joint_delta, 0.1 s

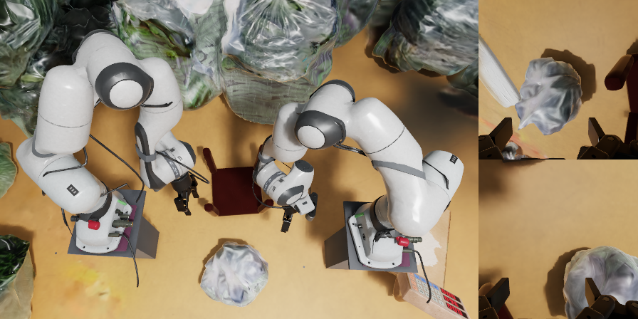R joints 53 61 17 -129 113 173 52, 41 -194 279, -37 7 -93, -90 23 37, 88. L joints -37 36 -23 -151 -99 161 -40, 57 186 409, -45 -27 -85, 89 -19 -41, 88. Camera -290 -3 1648, 41 1 -91, 5 -100 1

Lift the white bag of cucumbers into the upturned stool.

R656557450544627429373501 L348690505659371649458500
